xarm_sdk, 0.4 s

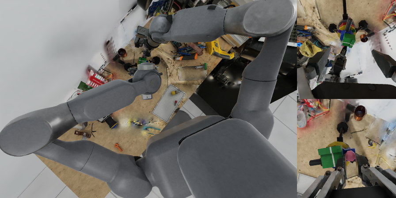R 516 -24 222, 12 23 -97, 83 -55 -3, 21. L 415 23 319, 43 -10 -90, 30 95 3, 87. Camera 172 95 1094, 11 -5 -99, -39 -92 0
right.set_servo_cartesian([516.0, -24.1, 221.6, -178.3, -14.8, 56.1])
right.set_gripper_position(205)
left.set_servo_cartesian([414.8, 22.8, 319.2, 177.8, 26.0, 161.9])
left.set_gripper_position(838)

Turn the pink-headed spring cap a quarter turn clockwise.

right.set_servo_cartesian([515.8, -24.4, 221.4, -178.3, -14.8, 55.5])
right.set_gripper_position(322)
left.set_servo_cartesian([415.0, 22.9, 319.3, 177.9, 26.0, 161.8])
left.set_gripper_position(846)
